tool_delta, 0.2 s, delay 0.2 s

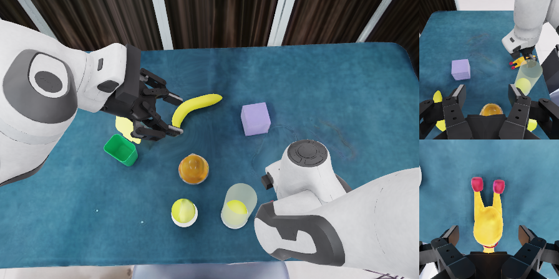R 199 828 120, 11 97 -22, 90 0 43, 85. L -78 545 288, 71 70 3, 4 0 -100, 60. Camera 857, -2 92 40, 100 2 0

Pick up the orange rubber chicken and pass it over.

R499499500500499499441 L500500500500500500501
